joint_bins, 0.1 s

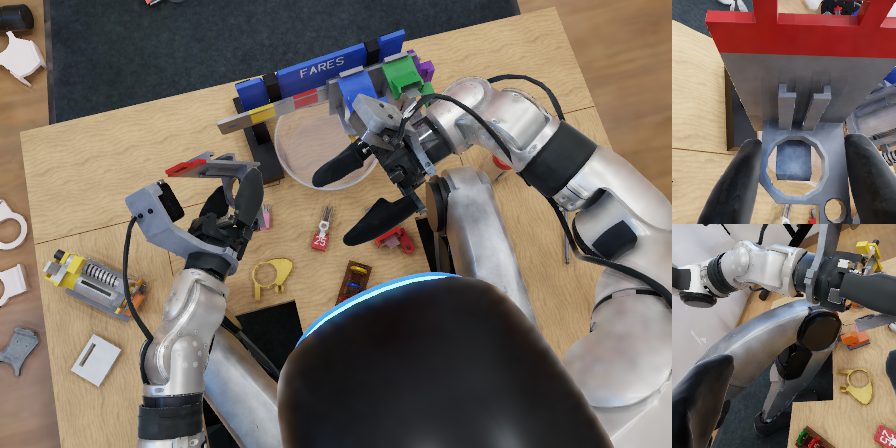R joints -54 -46 30 11 52 33 71, 248 -24 401, -17 94 -28, 87 1 -49, 85. L joints -25 39 -12 -6 -76 25 6, 339 75 328, 78 -52 -35, -21 -74 64, 49. Camera 118 34 942, 21 -9 -97, -38 -92 0

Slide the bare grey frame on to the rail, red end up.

125 125 129 125 121 125 125 255 121 128 124 133 133 131 138 22
